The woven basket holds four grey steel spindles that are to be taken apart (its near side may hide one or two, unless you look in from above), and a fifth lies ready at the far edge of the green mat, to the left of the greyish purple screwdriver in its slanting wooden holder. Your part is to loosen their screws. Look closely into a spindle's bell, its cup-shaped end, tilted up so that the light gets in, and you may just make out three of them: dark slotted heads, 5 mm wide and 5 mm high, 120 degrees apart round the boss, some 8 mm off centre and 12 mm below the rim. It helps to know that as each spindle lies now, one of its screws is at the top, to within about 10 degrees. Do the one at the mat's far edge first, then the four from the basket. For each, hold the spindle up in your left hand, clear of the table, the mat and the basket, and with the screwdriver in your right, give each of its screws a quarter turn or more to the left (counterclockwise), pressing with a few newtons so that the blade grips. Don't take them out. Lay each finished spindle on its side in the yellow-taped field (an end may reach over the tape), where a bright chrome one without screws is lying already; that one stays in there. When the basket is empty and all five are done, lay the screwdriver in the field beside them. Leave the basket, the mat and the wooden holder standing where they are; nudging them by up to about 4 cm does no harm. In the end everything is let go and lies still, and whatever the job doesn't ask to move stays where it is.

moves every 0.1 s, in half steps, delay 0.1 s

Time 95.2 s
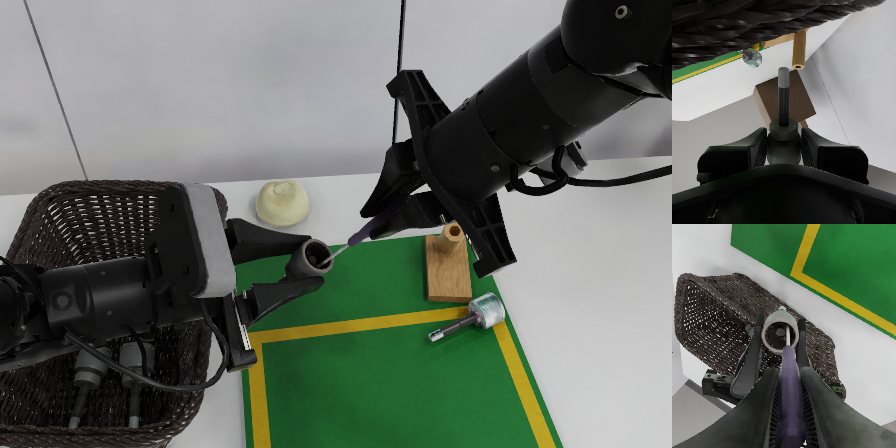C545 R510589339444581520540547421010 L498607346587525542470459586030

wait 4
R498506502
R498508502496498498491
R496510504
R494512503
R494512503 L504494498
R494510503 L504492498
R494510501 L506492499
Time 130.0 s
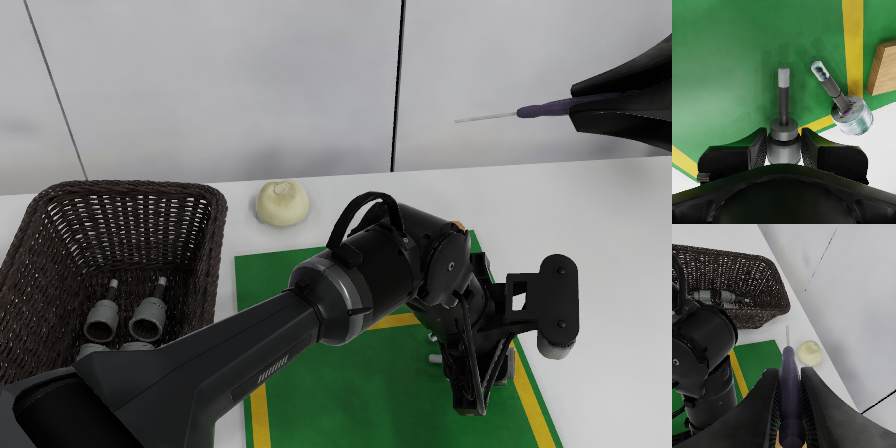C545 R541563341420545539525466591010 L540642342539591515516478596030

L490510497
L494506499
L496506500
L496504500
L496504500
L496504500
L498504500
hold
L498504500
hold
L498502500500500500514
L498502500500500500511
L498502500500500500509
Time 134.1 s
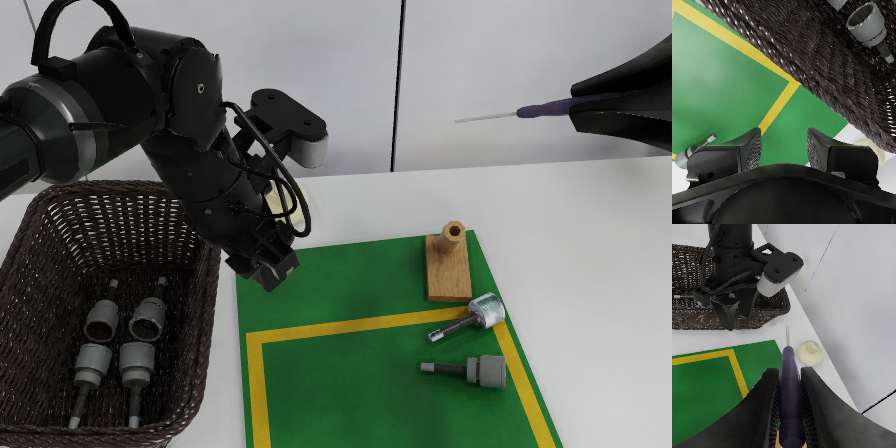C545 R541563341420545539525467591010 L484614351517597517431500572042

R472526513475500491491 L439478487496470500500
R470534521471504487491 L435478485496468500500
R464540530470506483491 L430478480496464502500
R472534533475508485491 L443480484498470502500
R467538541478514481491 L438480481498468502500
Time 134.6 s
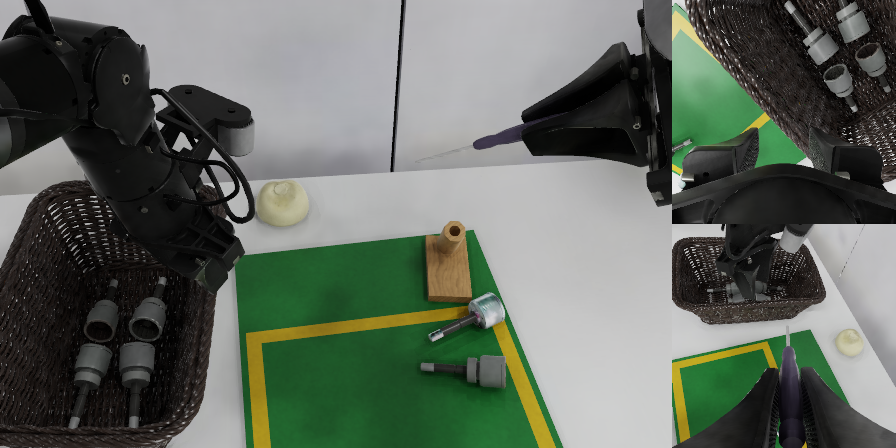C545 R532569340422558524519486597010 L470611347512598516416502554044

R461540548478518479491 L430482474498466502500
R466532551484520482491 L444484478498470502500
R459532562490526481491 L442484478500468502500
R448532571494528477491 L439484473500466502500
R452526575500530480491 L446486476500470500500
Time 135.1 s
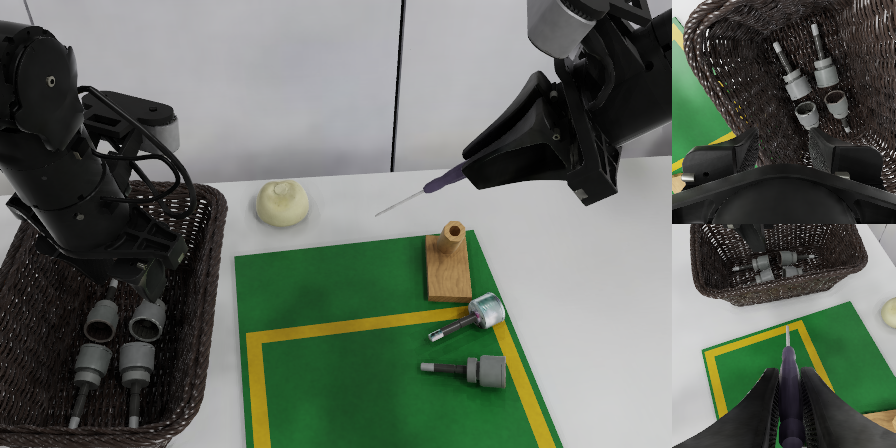C545 R523577339431572510518504598010 L458610341507599513406502534044

R443524580506534483491 L444486476502470500500
R437518584512536485491 L447488474502470500500
R430514585513534487491 L449488472502470502500
R451504579519530494491 L465488486502480502500
R456498574522526498491 L473488491504484500500
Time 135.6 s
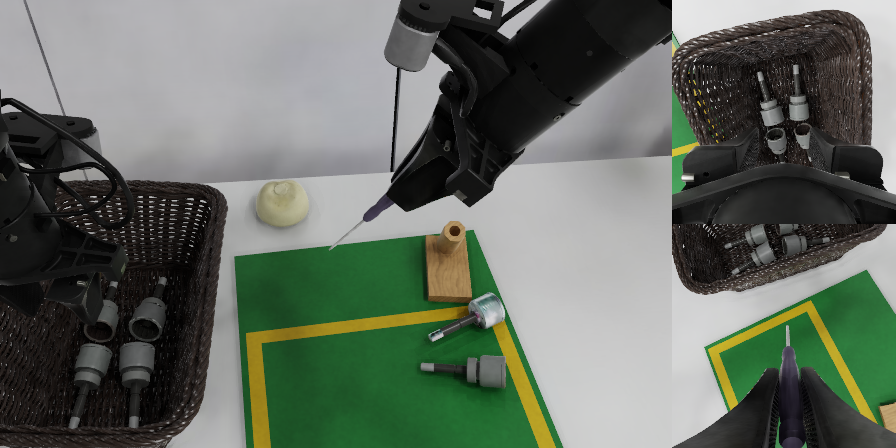C545 R512584342444583507528511595010 L447609335503599512401502514044

R456492572526524503491 L475490489504486500500
R452490571526524503491 L475492487504484500500
R452488571526524505491 L479490490504486500500
R456486570525522507491 L483490494504490500500
R460484568525520507491 L486490496504492500500
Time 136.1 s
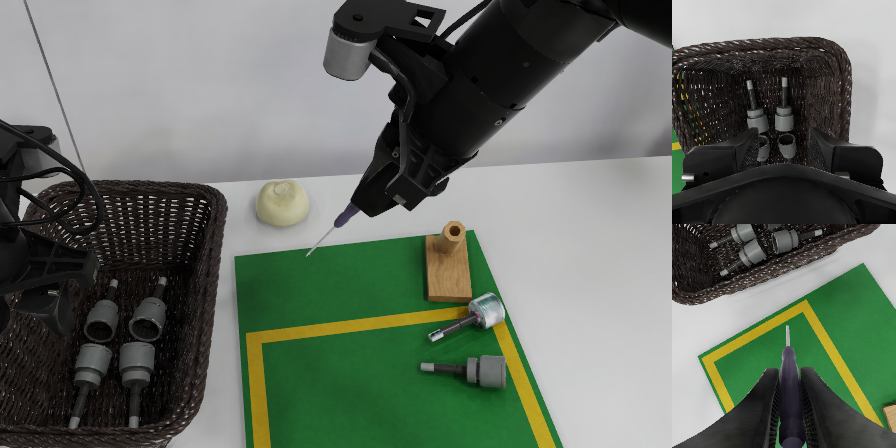C545 R507586343449586510534509594010 L443609331502599511400501505044

R462484568527518509491 L488492499504492502500
R463484566527518509491 L488492499504492502500
R461482566527516509491 L486492496504492500500
R463480564527516511491 L488490497504494500500
R467478563527516511491 L492490501504496500500
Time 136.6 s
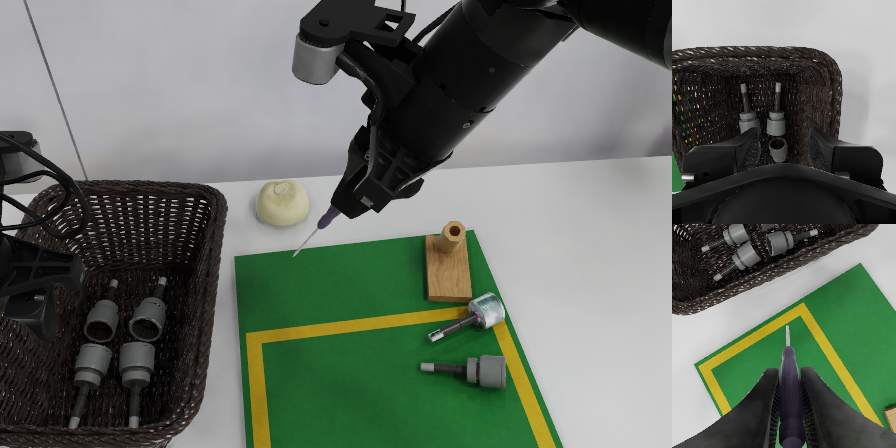C545 R504587344452587511536508593010 L440609330501599510400501500044

R473478563527514513491 L497490506
R475478564527514513491 L499490506
R475478564527512513491 L499492506
R475476562527512513491 L499492506
R478478558525512513491 L500492504
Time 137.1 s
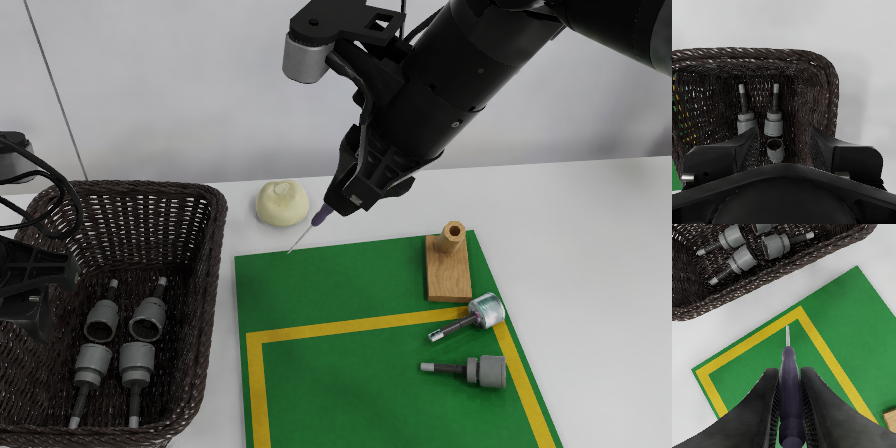C545 R503587346452587514538507592010 L440608329501599511400501499044

R483480548523510511491 L500494504
R486482539519508510491 L500496504
R489484531515506508491
R492488521510506505491
R494492513506504505491
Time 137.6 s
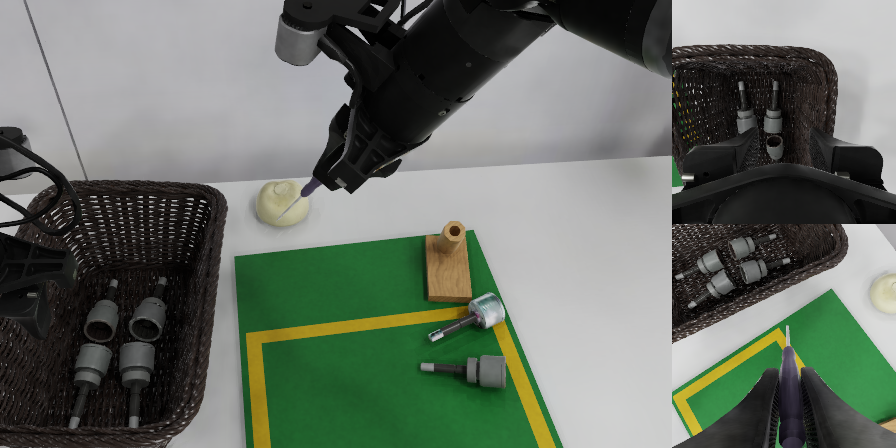C545 R501585351449583522541500591010 L440608330500599512400501499044

R497496506
hold
hold
hold
hold
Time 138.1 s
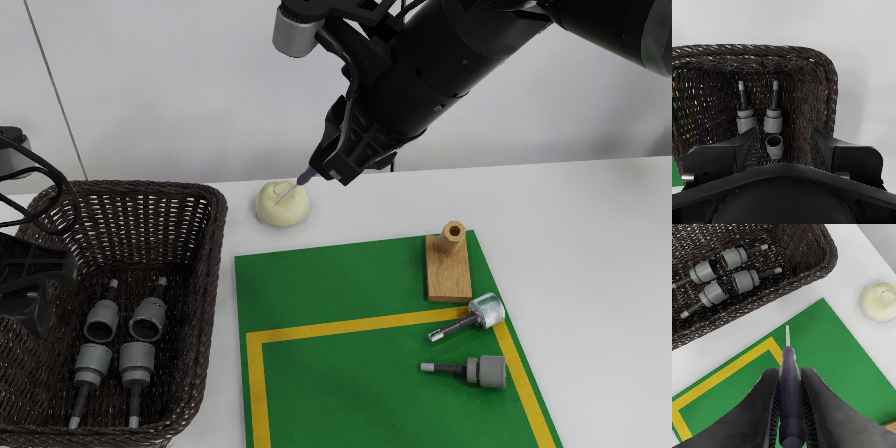C545 R500584352449582524542499591010 L440607330501599513400501499044

L517498526503500494500
L533498552505500489500
L547500570506502483500
L542508555502502484500
L546512553502502482500
L550514560504502480500
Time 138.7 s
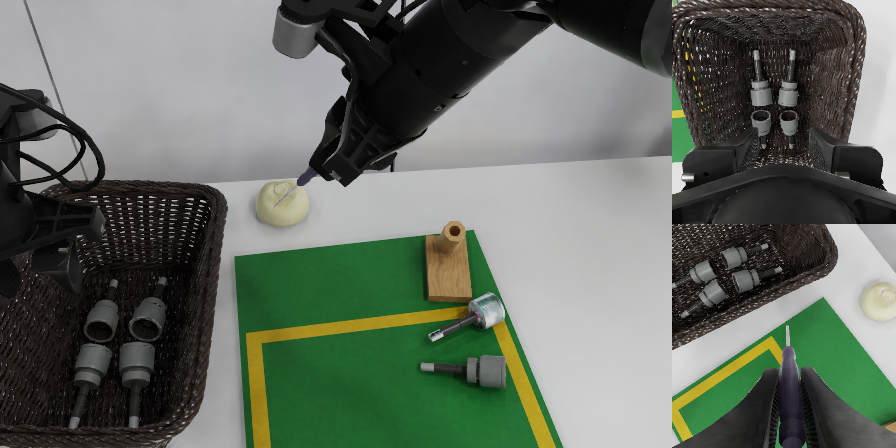C545 R500584352449583524542499591010 L446606343509598518400509499044

L557512569504502478500
L546512553504502482500
L538536542500502486500
L534560538495504489500
L534578540493504489500
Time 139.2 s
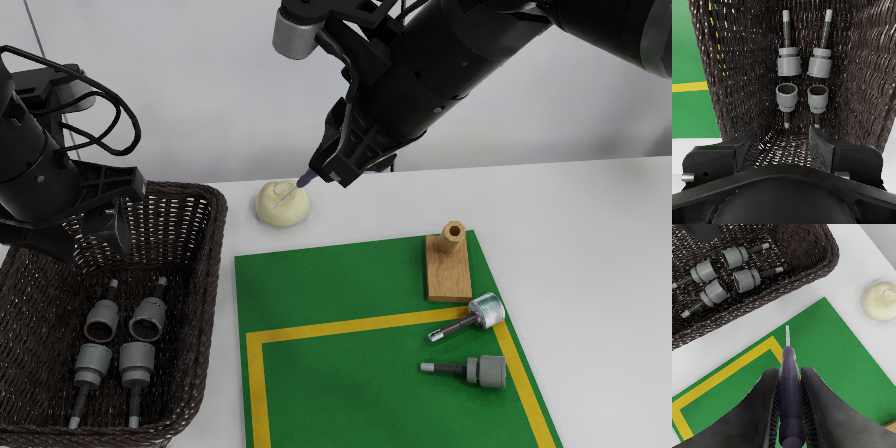C545 R500585352449583524542500591010 L452610353517596520402518499044

L527590525489504493500
L519594510489502495500
L512588501488502497500
L510574497490502499500
L509566493492502499500
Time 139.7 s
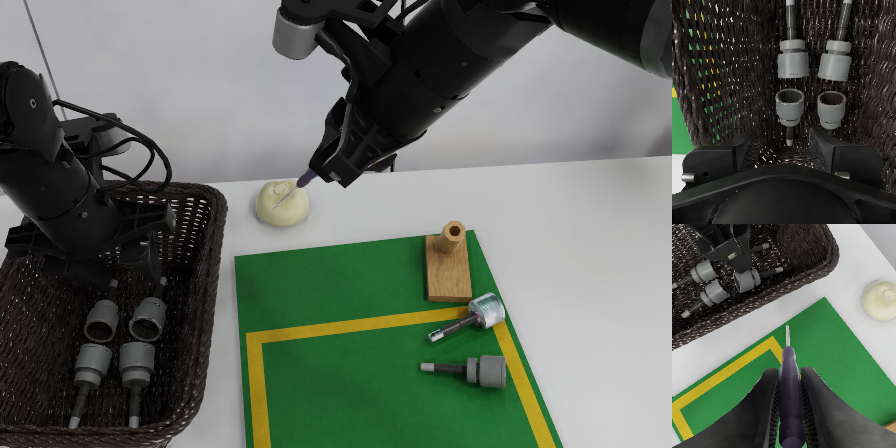C545 R500585352449583524542500591010 L454627356519597514402519498044

L509560493492502499500
L509554493494502497500
L509548491494502497500
L511538491
L509532491
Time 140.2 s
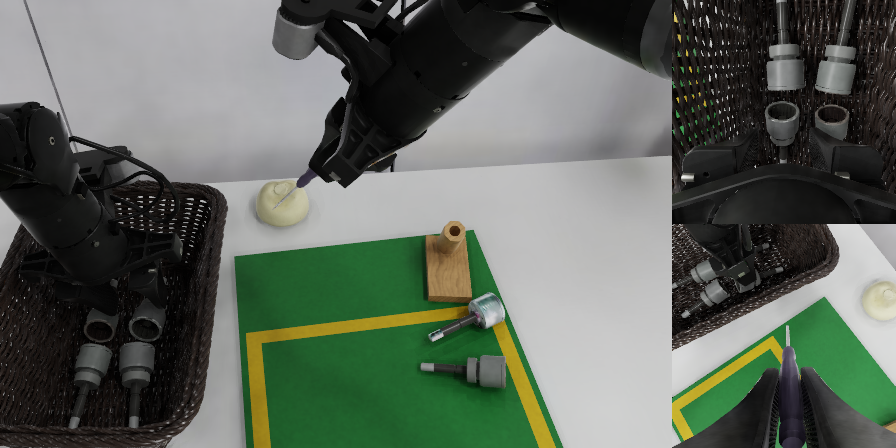C545 R500585352449583524542500591010 L454634356519597513402519498044

L509532493
L509534491
L509534491
L509534491
L509528491
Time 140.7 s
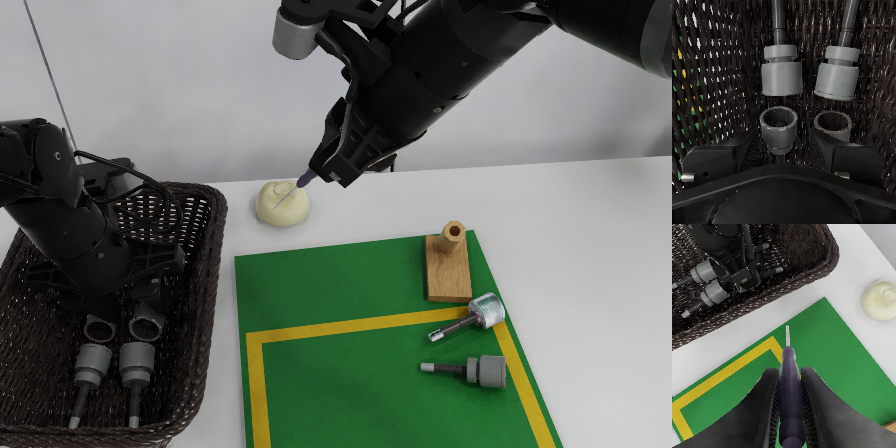C545 R500585352449583524542500591010 L454638356519597513402519498044

L509522491
L509518489
L509518489
L509518489494502497500
L509518489494502497500
L507514489
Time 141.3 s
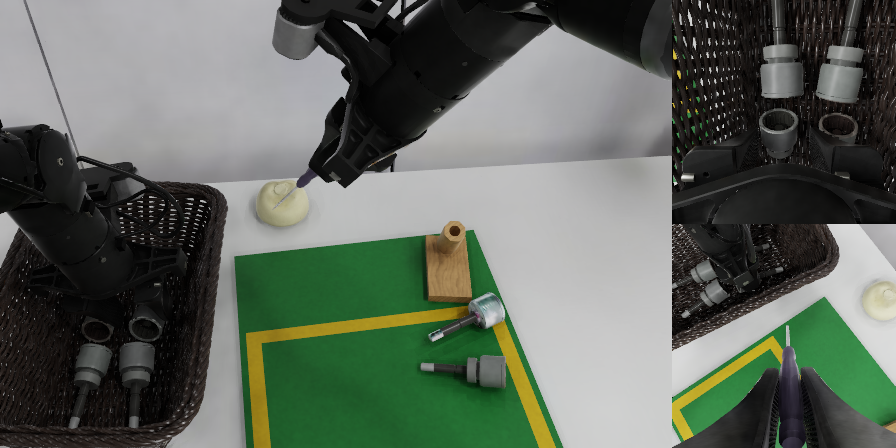C545 R500585352449583524542500591010 L455639356520597513402520499044

L505508492
L502504496
hold
hold
hold
L500498500500500500460
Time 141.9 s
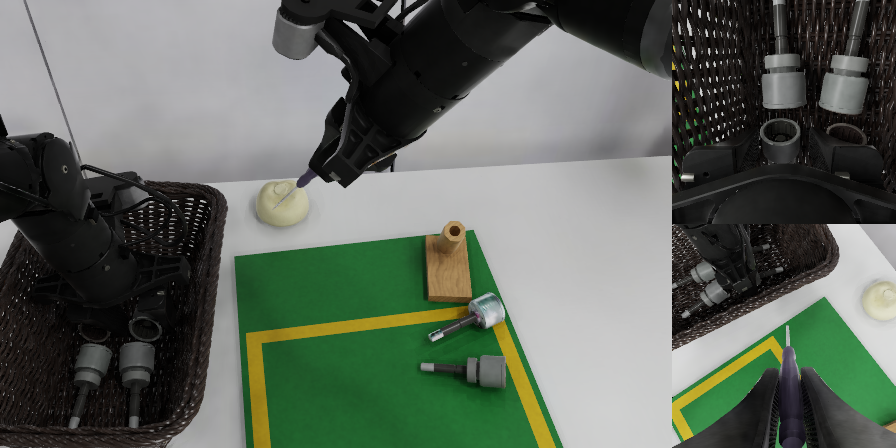C545 R500585352449583524542500591010 L455640355520597511402520499044

L500500500500500500460
L500500500500500500469
L500498500500500500469
L500500500500500500469
R506496499492512503491 L500476500
R513492495483524508491 L500452500
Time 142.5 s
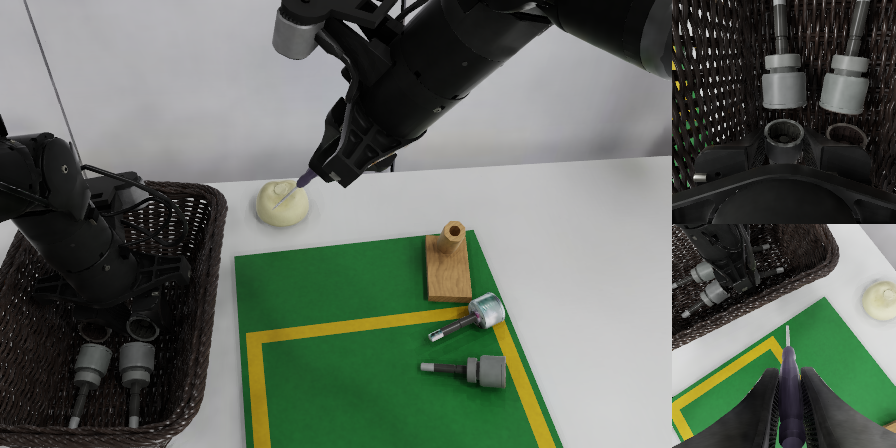C545 R500585352449582524543500590010 L455640355520597511402520499033

R515490494479532512491 L502424500502498500490
R517490492477532512491 L502400504508498499490
R515494492479526510491 L501398510512500499490
R513494491481524508491 L501396510514498500490
R513496489481524508491 L503396506514496498490
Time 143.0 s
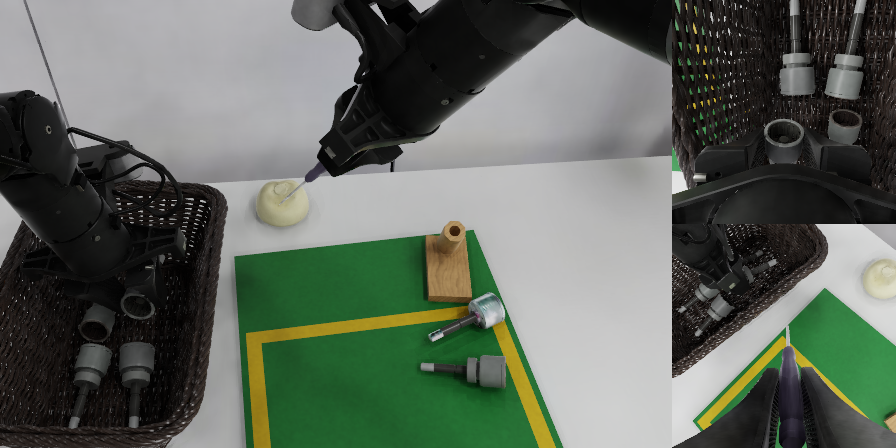C545 R503582350448582524561516578010 L456626355522597513403522499033

R513494489479526508491 L504392502514496498490
R511496493485518506491 L502418504512496499490
R513496493481522508491 L518426500507486491490
R515494490479528510491 L532430498504474482490
R517492488472534513491 L545440495499466476490
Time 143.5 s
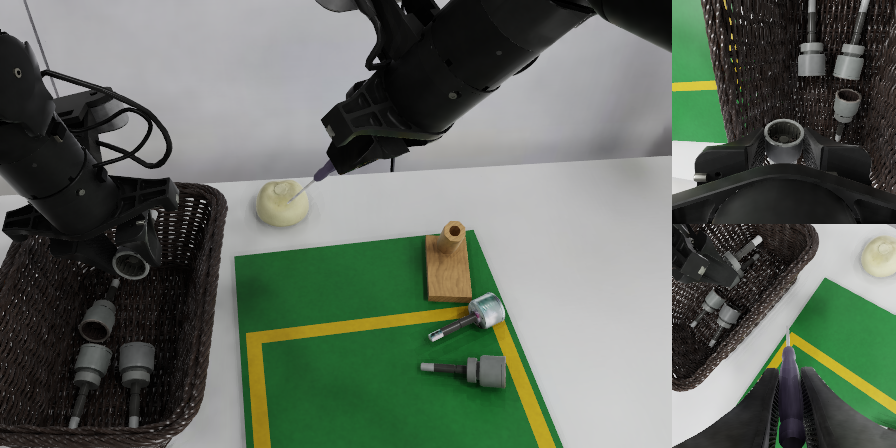C545 R505581349447581524570527566010 L458614354524595518404526493033

R519490488470538513491 L555446496497462470490
R518490486470538513491 L555458496493462469490
R518492486470538513491 L555466496493462469490
R518492486470538515491 L553472496491460469490
R520492486470538515491 L551474496491460469490
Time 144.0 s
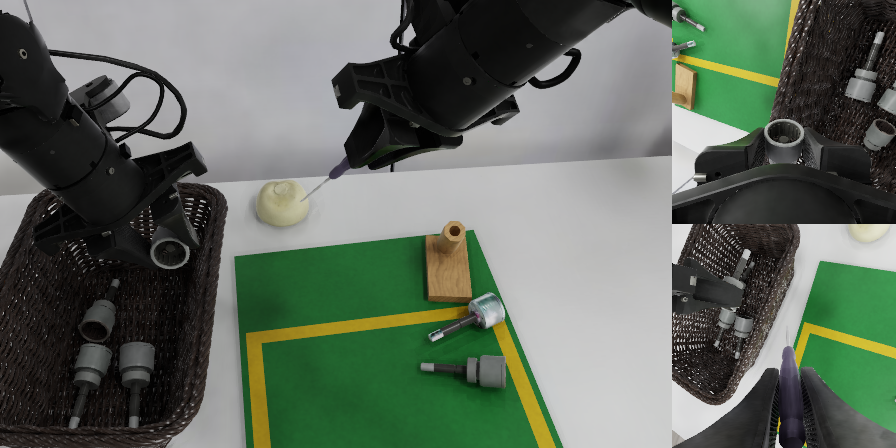C545 R508579347445581523581544538010 L469610352536591519415541467033

R520492486470538515491 L551474497489460471490
R518492486468536513491 L549474497489462471490
R518492486468536513491 L548474499489462471490
R518492486468536513491 L546476499487462470490
R518492484470538513491 L544476499487462470490
